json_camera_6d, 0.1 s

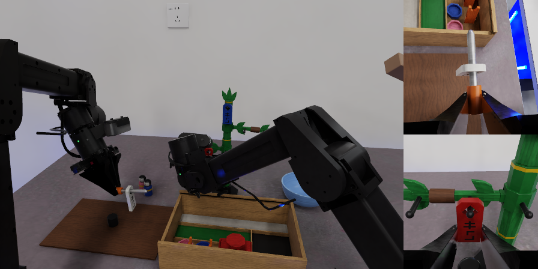R 19 76 776, 23 -9 97, 97 7 -22, 23. L -188 118 597, 47 88 7, -16 16 -97, 13. Camera 478, 0 -93 -38
{"right": {"position": [0.019, 0.076, 0.776], "rotation": [0.048, -0.993, -0.105, 0.973, 0.070, -0.220], "gripper": 0.023}, "left": {"position": [-0.188, 0.118, 0.597], "rotation": [0.870, -0.446, -0.212, -0.158, 0.157, -0.975], "gripper": 0.013}}

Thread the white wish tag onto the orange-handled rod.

{"right": {"position": [0.019, 0.071, 0.774], "rotation": [0.053, -0.992, -0.111, 0.973, 0.076, -0.218], "gripper": 0.014}, "left": {"position": [-0.188, 0.118, 0.597], "rotation": [0.869, -0.446, -0.213, -0.158, 0.158, -0.975], "gripper": 0.000}}
